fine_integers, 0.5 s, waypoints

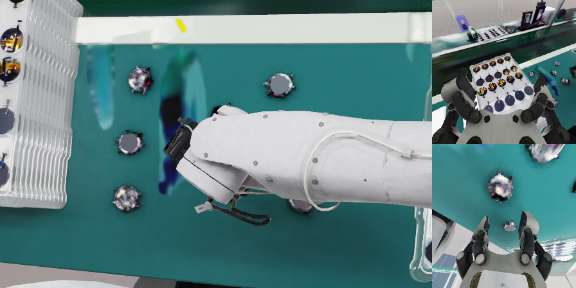R 273 -77 55, -1 0 -100, 87 -50 -1, 66. L 357 442 351, 89 -37 -27, -38 -92 0, 121. Camera 199 -178 859, 15 20 -97, 8 -98 -19
27273,-7697,5487,-27158,-15698,73,6571,35703,44154,35065,22835,-4581,17368,12060

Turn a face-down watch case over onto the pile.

24117,-16503,4699,-27499,-15190,81,6566,35703,44153,35065,22835,-4581,17368,12060
